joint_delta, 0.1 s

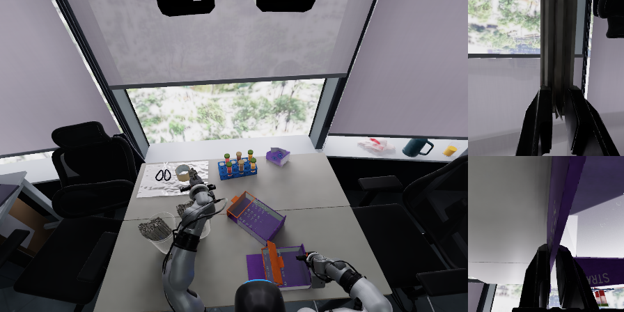R joints -82 -103 86 -26 -55 -34 30, 256 -237 78, 46 2 -89, -2 100 1, 5. L joints -150 52 -115 41 33 -37 -48, 433 186 419, 90 31 -31, -33 95 1, 8. Camera -48 46 1020, 69 -1 -72, -4 -100 -3

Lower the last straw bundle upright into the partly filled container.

R500500500500500500500495 L512522501439504546487492
